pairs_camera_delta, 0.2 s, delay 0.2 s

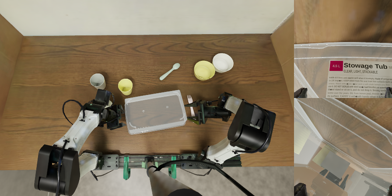R 208 71 867, -86 2 52, 16 96 23, 63. L -119 106 854, 47 24 85, -14 -93 35, 62. Camera 910, 0 -32 -95

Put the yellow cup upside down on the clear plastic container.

R: position x=+18 y=-29 z=-60 rotation rx=+4.0 ry=+1.6 rz=-2.6 grip=+1 | L: position x=-31 y=-11 z=-46 rotation rx=+3.2 ry=-3.4 rz=+7.1 grip=-1
